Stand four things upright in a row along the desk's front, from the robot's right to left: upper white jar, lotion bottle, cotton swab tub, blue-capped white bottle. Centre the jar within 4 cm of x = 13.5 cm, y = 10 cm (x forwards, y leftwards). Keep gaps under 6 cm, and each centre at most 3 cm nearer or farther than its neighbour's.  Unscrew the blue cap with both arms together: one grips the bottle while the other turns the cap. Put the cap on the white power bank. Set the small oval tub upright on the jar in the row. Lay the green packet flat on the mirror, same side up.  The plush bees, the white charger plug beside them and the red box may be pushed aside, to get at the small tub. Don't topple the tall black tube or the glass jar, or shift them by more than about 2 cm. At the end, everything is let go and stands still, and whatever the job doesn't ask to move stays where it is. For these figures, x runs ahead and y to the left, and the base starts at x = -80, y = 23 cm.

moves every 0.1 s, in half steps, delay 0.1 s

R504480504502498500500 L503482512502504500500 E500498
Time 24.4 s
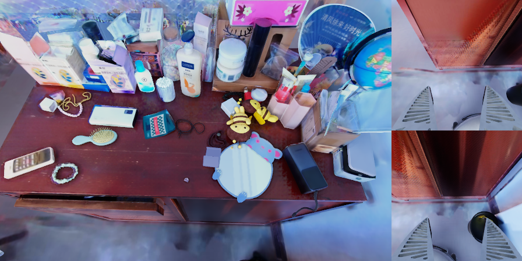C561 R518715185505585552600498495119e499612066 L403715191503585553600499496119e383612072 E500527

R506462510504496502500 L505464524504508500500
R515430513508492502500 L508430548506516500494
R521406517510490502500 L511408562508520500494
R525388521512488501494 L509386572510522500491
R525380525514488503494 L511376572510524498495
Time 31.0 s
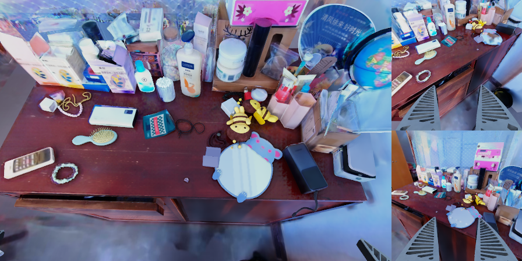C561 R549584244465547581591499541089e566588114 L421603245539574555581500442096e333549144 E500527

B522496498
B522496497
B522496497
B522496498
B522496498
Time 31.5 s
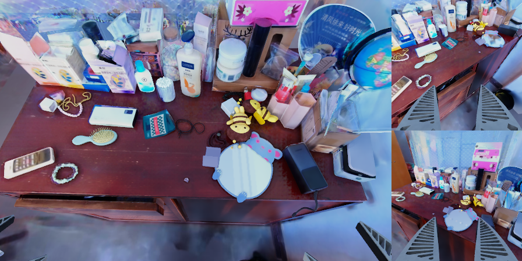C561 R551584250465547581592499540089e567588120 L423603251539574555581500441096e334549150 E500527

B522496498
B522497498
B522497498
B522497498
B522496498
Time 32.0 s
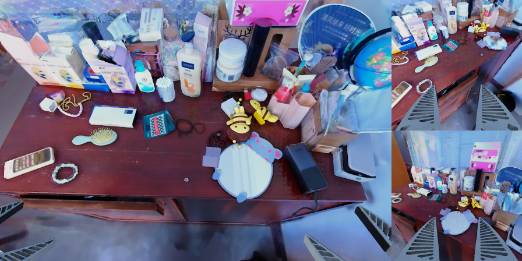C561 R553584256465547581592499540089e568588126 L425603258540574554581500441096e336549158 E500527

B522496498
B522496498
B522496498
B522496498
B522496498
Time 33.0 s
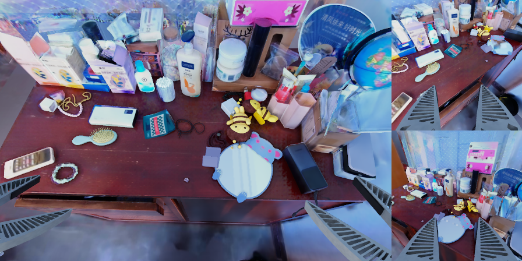C561 R556584267466547582592499539089e570588137 L428603270540574554580500440096e338549171 E500527

B522496498
B522496498
B522496497
B522496497
B522497498
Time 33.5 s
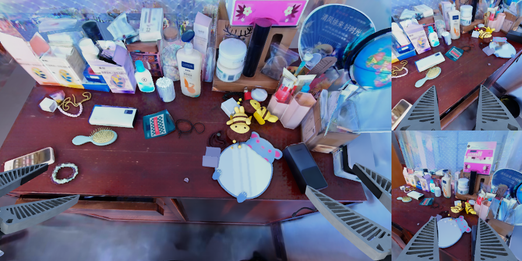C561 R558584273467547582592499538089e571588143 L431603277541574554580500440096e340549178 E500527

B522497498
B522497498
B522496498
B522496498
B522496498
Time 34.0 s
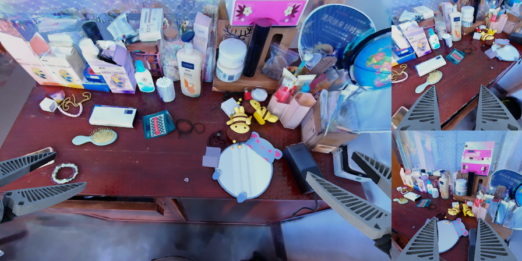C561 R560584279467547582592499538089e572588149 L432603283541574554579500439096e341549185 E500527

B522496498
B522496498
B522497498
B522497498
B522497498
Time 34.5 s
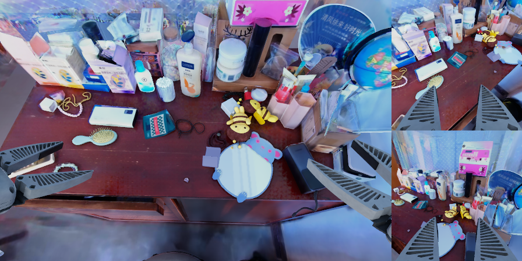C561 R562584285467547582593499538089e574588154 L434603290541574553579500439096e342549192 E500527

B522496498
B522496498
B522496498
B522496498
B522496498
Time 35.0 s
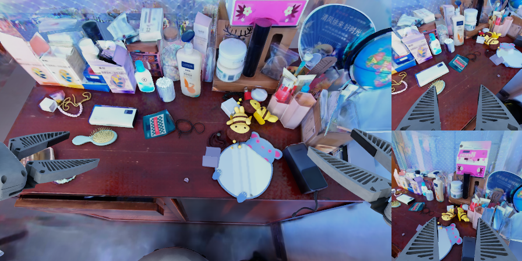C561 R564584290468547582593499537089e575588160 L436603295541574553579500439096e344549198 E500527

B522496497
B522497497
B522497498
B522497498
B523497498
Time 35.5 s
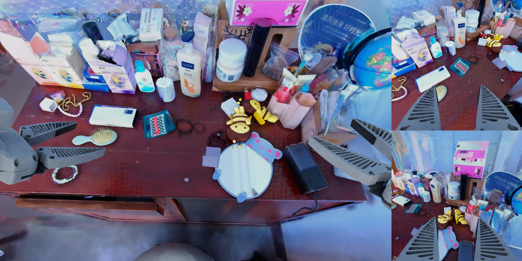C561 R566584296468547582593499537089e576588166 L438603302542574553579500438096e345549206 E500527

B523496498
B523496498
B522496498
B522496498
B522496498
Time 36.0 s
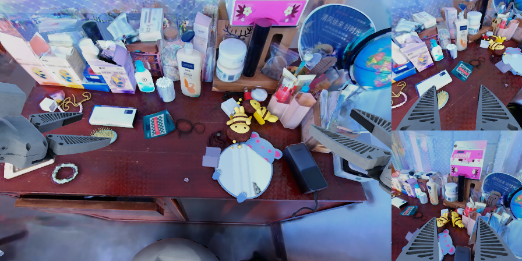C561 R568584302468547582593499536089e578588172 L440603309542574553578500438096e347549213 E500527

B522496498
B522497498
B522497498
B522497498
B522496498
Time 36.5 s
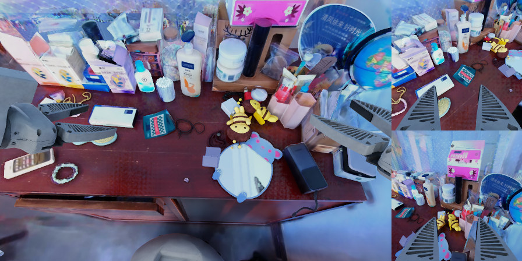C561 R569584307469547583593499536089e579588177 L442603314542574553578500437096e348549219 E500527

B522496498
B522496497
B517497498
B512498499
B508498499
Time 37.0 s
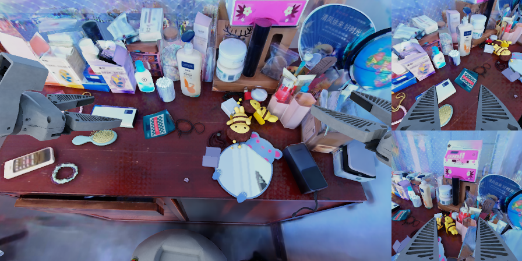C561 R571584313469547583594499535089e580588182 L444603320542574552578500437096e350549225 E500527

hold
hold
hold
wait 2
L502504502498502502500
L506506503
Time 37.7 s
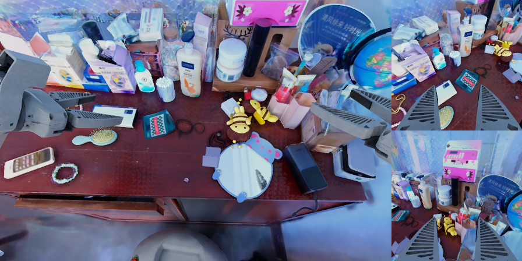C561 R572584314469547583594499535089e580588183 L445603321542575552577500437096e351548228 E500527

L513506508499504504500e507472525
L519510510495506507500e513466537
L524500527497508510500
L534502530496510513500
L546508526494514513500e550474578
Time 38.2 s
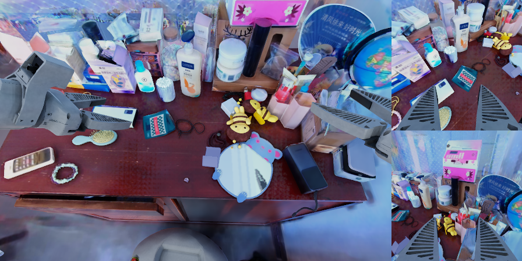C561 R572584314469547583594499535089e580588183 L450609323539581544573503432096e356544238 E500527

L549506524494514513500e550448572
L545498533496512513500
L547496536496514513500
L548504530494514513500e569430564
L550500532496514513500
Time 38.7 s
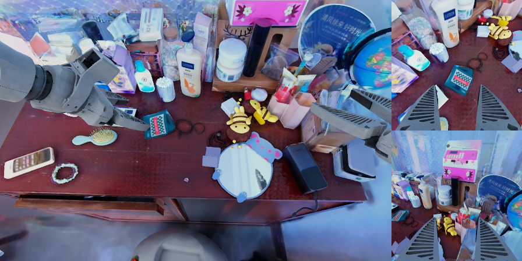C561 R572584314469547583594499535089e580588183 L460618326532589531563504423096e371534256 E500527

L551496534496514513500
L551510522492514513500e589440547
L547504524494512513500
L552502526496512513500
L544512514493512511500
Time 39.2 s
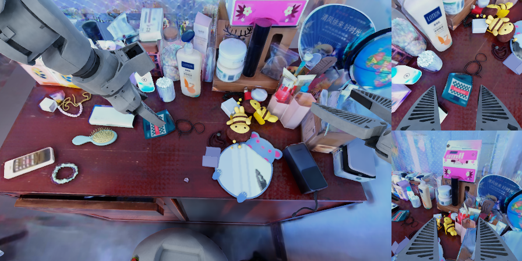C561 R572584314469547583594499535089e580588183 L470621332525594523555506417096e389522266 E500527

L538510511493510509500e584452513
L528502511497506506500e565454506
L524486517502504502500
L515492506
L504498503e512490498
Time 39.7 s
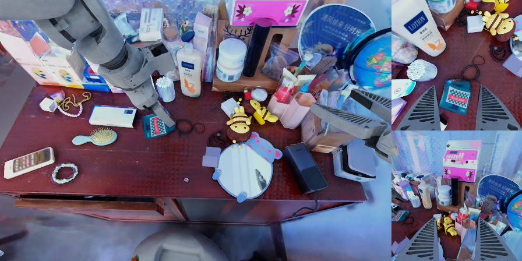C561 R572584314469547583594499535089e580588183 L476624334520596518549506413096e404514269 E500527

Le508490499
L504494503
L502498504
hold
hold
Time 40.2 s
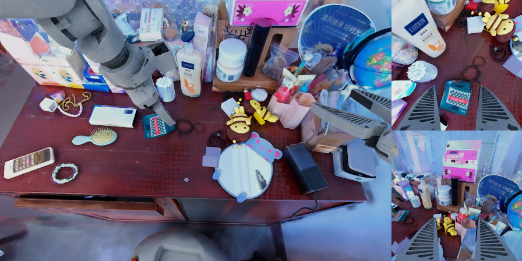C561 R572584314469547583594499535089e580588183 L476624334520596518549506413096e405513269 E500527

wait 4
L502516502
L504534501
L504558501
L504570501e523518505
L504560499e525510503
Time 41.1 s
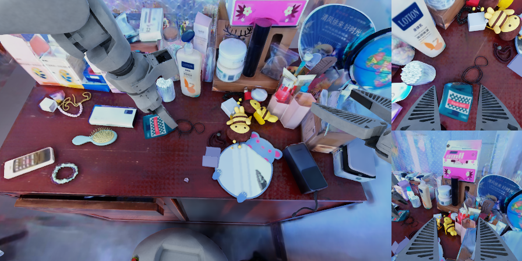C561 R572584314469547583594499535089e580588183 L476634334520596517549506413096e407516270 E500527

L511530507
L507516505
L502516500
L498512500
L500512498
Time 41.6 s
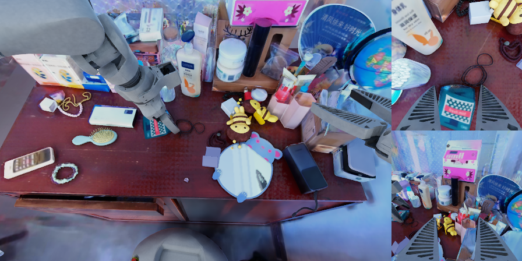C561 R572584314469547583594499535089e580588183 L478638336521596518549506413096e410518270 E500527

L500508498e510494499
L498506498e510492499
L500498502500502500460
L500498502500502500460
L497500506502500502474
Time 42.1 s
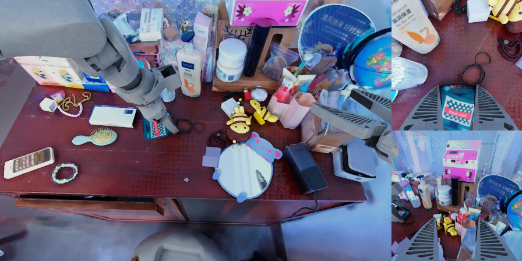C561 R572584314469547583594499535089e580588183 L478640335521596517548505412077e411517270 E500527

L497500504502498502477
L498500502500500502477
L501502494498500500478
hold
hold
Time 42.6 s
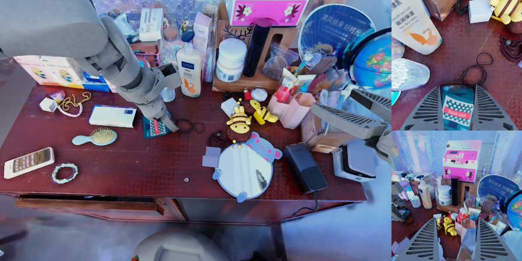C561 R572584314469547583594499535089e580588183 L478639336520596518548506413076e412517270 E500527

L501478496
L501456496
L502444502
L502448502
L502468502
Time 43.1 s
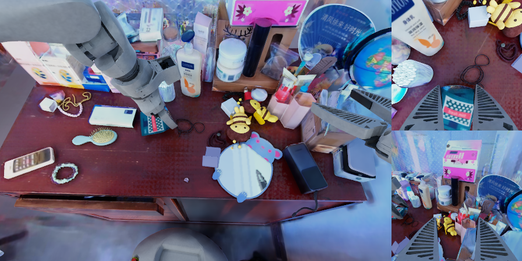C561 R572584314469547583594499535089e580588183 L478631335520596518549506413076e411513269 E500527

L502486502
L502496500
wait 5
L517492490
L534484482
L564472466
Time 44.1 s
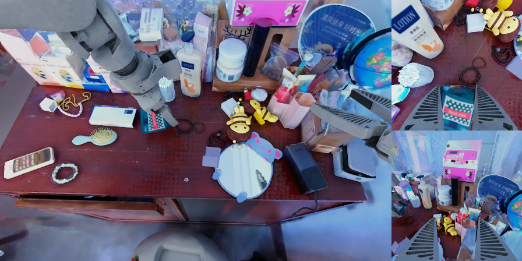C561 R572584314469547583594499535089e580588183 L481628334520596517549505413076e413511269 E500527

L587464455
L595468452502500500490e557476491
L591476452e557476489
L605474454508498497490
L620482444507498495490
